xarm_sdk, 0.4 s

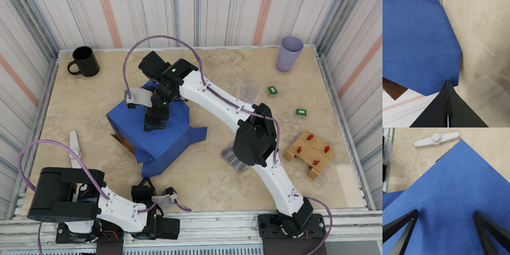R 317 131 159, -2 50 -87, 100 3 0, 90. L 146 142 50, 92 4 -39, -39 -1 -92, 0. Camera -169 -2 936, 50 0 -87, -2 -100 -1
right.set_servo_cartesian([317.0, 131.1, 159.0, -179.9, -29.8, 91.9])
right.set_gripper_position(838)
left.set_servo_cartesian([145.6, 141.9, 50.0, -112.7, 0.2, -87.6])
left.set_gripper_position(0)

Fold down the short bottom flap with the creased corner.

right.set_servo_cartesian([315.6, 126.6, 144.4, -178.9, -27.9, 91.4])
right.set_gripper_position(849)
left.set_servo_cartesian([160.3, 139.7, 51.6, -111.8, -1.8, -88.4])
